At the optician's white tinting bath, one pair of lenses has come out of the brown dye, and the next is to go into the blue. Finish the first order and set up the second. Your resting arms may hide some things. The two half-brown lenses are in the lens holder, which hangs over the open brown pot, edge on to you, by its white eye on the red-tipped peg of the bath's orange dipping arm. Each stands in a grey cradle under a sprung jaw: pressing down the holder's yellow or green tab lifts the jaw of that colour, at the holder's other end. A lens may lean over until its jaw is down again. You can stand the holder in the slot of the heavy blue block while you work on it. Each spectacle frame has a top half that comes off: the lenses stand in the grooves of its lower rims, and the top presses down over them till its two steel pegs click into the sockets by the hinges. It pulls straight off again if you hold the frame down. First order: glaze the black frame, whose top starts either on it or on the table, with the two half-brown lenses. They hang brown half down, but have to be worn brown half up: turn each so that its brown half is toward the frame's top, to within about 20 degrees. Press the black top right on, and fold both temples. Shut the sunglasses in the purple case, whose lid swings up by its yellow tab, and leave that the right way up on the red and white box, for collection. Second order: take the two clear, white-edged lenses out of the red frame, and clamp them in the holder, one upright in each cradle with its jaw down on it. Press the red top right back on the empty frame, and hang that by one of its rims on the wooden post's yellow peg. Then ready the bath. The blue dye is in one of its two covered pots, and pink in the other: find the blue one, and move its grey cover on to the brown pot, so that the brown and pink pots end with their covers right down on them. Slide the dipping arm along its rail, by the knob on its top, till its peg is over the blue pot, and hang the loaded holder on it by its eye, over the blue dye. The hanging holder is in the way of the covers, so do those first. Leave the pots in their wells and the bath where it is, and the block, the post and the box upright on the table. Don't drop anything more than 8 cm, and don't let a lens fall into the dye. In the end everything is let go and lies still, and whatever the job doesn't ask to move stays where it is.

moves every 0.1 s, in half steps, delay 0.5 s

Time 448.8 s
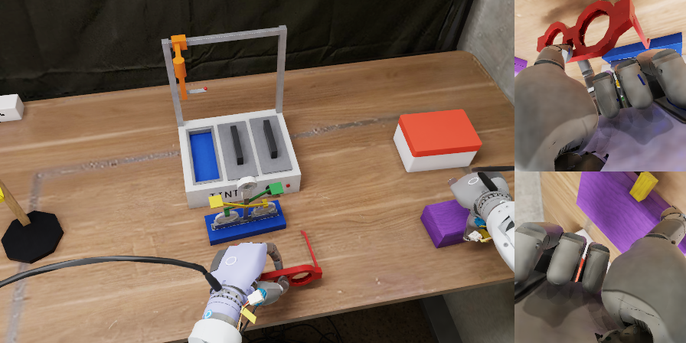C552 R611703380550586513494518402093e642636262 L513700346546586519469495595009e439659223

L411454465496486548494
L401442463497484554494
L402444461497484554494
L398448469496484550494
L393452474492484547494
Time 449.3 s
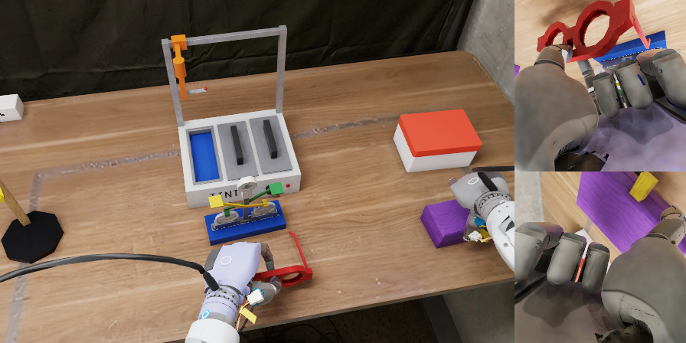C552 R611703380550586513494518402093e642636262 L507699344536591520466493594009e437658223

L384454488491484543494e471480512
L378456499492484537494
L369458512492484529494
L367460519491484525494e463468509
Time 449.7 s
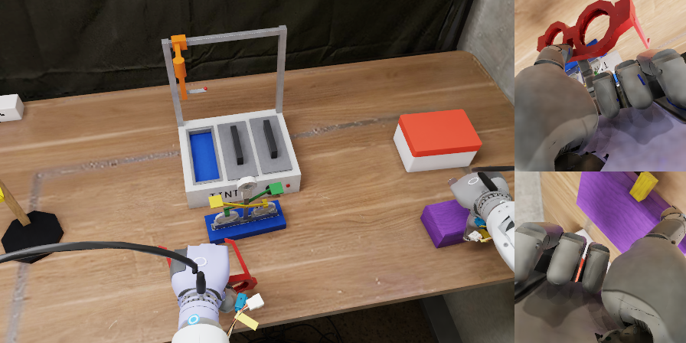C552 R611703380550586513494518402093e642636262 L482688335490598517459481589009e431655225

L354462533488482518494e463464513
L341470537485480513494
L338470550487482512494
L344468562490486510494
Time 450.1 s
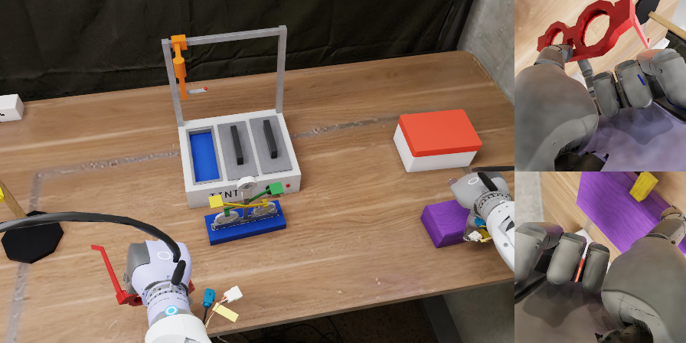C552 R611703380550586513494518402093e642636262 L461681333466594507455477587009e426651228

L367478570490492508494
L387482575492496509494e485476542
L410492588494504507494
L422502598497510504494
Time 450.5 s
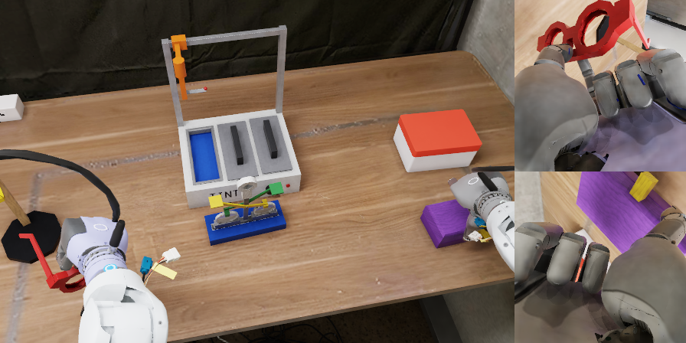C552 R611703380550586513494518402093e642636262 L433677338456590493448481584009e417642232

L445504578498510502494
L460504555498506502494
L484502529
L496502509
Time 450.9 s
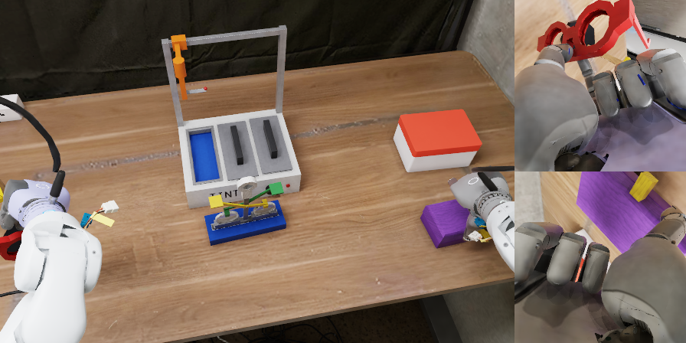C552 R611703380550586513494518402093e642636262 L407674355451586485447485584009e412635241

L504502503
L504504501
L504504501
hold
